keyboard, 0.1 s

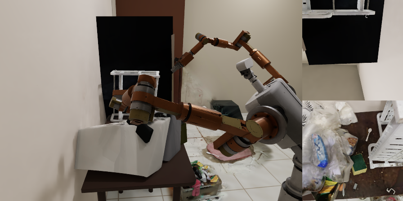R 150 327 1500, -73 68 -7, -1 10 100, 84. L -136 380 1221, -13 -1 99, -99 -1 -13, 84. Base. Camera 779, 0 34 94, 100 0 0

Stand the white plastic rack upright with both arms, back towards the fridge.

R> a22 r5 s16 L> d6 f10 w15 k1 e1
